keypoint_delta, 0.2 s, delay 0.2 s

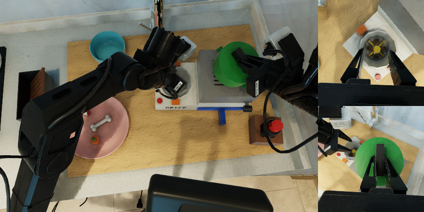R 194 465 249, -48 52 71, 83 -1 56, 14. L 40 587 269, 37 84 39, 72 1 -70, 43. Camera 702, 0 95 30, 100 0 0

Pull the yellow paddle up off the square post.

R505499500511500508488500493 L505503500494502501501502495
